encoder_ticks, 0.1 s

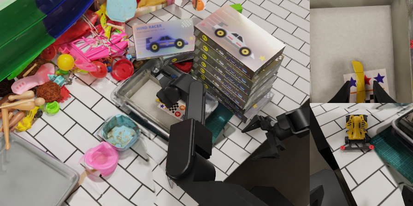R joints -7 48 50 -128 -35 1 36, 263 -77 107, 41 71 -57, 87 -50 0, 92. L joints 56 5 -67 49 55 54 -56, 597 -19 49, 43 4 -90, 9 -100 0, 27. Camera 122 459 1151, 38 -34 -86, -67 -74 0
1964,2595,2615,595,1649,2058,2463,92,2683,2107,1284,2607,2679,2662,1412,27

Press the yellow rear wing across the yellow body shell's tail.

1964,2595,2615,595,1649,2058,2463,93,2675,2111,1288,2591,2681,2652,1423,27
